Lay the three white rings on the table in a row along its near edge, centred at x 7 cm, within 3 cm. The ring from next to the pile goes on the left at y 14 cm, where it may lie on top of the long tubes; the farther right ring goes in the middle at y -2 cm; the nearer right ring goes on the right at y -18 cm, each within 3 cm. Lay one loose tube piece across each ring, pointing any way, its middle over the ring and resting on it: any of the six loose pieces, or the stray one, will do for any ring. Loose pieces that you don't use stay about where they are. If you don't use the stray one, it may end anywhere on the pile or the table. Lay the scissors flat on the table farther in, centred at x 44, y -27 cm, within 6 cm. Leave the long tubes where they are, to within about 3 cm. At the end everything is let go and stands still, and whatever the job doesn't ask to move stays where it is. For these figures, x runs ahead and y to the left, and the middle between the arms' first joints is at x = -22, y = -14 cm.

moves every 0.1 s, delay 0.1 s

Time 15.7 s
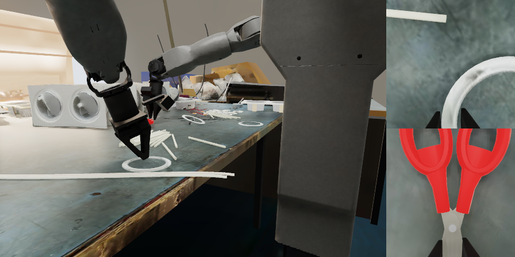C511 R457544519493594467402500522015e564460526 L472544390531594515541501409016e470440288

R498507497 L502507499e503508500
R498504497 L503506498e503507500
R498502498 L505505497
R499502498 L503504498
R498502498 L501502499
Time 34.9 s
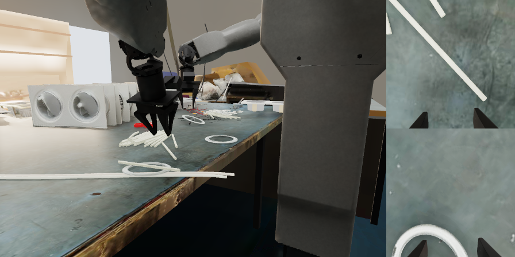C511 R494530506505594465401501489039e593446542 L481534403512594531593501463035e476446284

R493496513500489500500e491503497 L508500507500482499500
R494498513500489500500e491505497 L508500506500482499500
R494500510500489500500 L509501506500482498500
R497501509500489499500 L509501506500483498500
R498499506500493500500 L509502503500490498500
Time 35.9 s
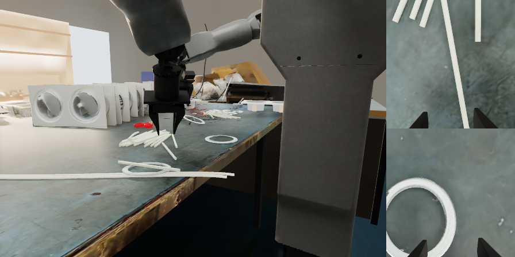C511 R489529515515594468410499457039e585446541 L483534408493594532599501517035e482457285

R497498507501493500500 L507500506501489499500e498505506
R498498505501496500500 L507500503500494498500e494498505
R498498502 L500496503
R499498501 L491493504502499503500
R500498501 L496496502
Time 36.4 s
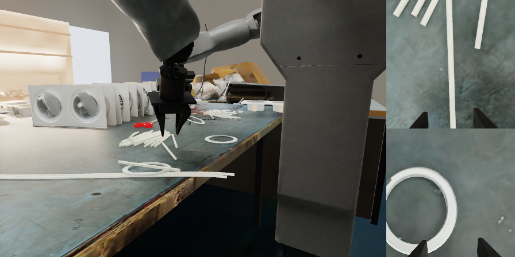C511 R489529517517594470414499450039e583446540 L485534410490594531596500529035e482459287

R500499501 L500498500
R500499501
hold
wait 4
R503509498 L499508506
R505518494 L499517511500499500500
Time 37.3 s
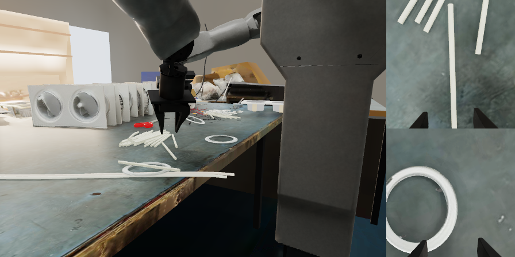C511 R489529517517594470414500449039e583446540 L484534411489594532596501529035e482460288

R504514494 L498514510
R506516493 L502513510e490503513
R504515494 L499513508500499500500e488500513
R502511496e503511496 L493510508
R502511496e503512495 L488507507
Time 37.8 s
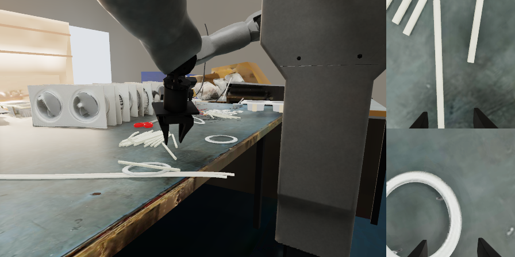C511 R490535515517594471414500449039e583448539 L486542413491595531595499530035e481463292

R504513495 L495507508501499501500
R504512496 L499508506e491499509
R502510496 L499509503e489496509
R501509497 L496506503500499500500
R501509497 L490503505
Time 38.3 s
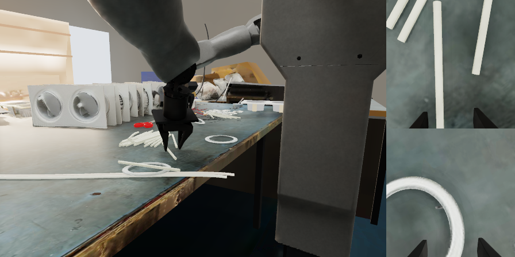C511 R491539514517594471414500449039e584451538 L485546415490594532595499531035e478463295

R501508498 L495504504
R501506498 L499505503e492497506
R500505499 L499504502e491495506
R500504499 L495501502
R500503499 L496501500
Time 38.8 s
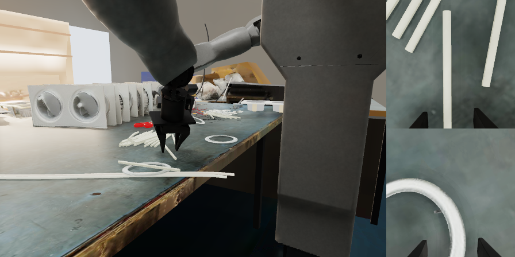C511 R491541514517594471414500449039e584452537 L484547416489594532595500532035e476462297

R500502498
R500502498
R501502499
hold
hold
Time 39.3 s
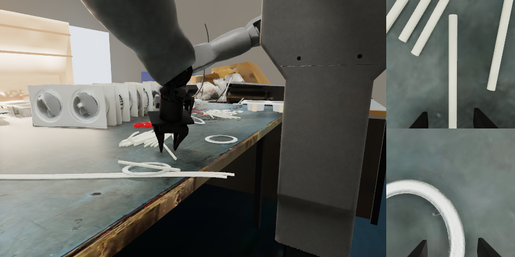C511 R491542514517594470414500450039e583453537 L483547416488594532595501532035e476462297

hold
hold
R500500500500500500471 L499500500500500500470
R500500500500500500471 L500500500500500500470
R500500500500500500483 L501500500500500500484
R500500500500500500494
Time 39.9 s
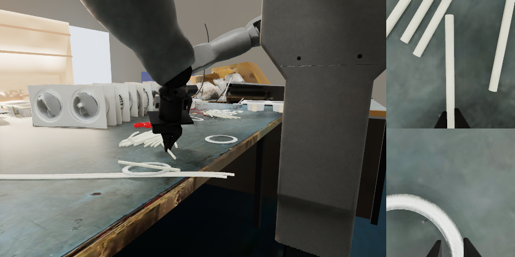C511 R491542514517594470414500450017e583453537 L483547416488594532595501532005e475462297

R500500500500500500494
R500500500500500500494
R496498496 L500500500500500500506
R492496492
R489493489
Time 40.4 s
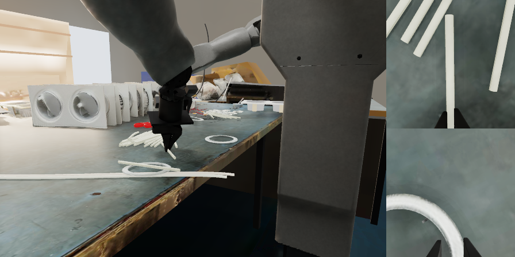C511 R491542513517594470414500449017e583453537 L483547416488594532595501532005e475462297

R488492488
R492489492 L500494500e492492503
R494485496 L500488500e490488502
R496483500 L501481503
R497483500 L497477504
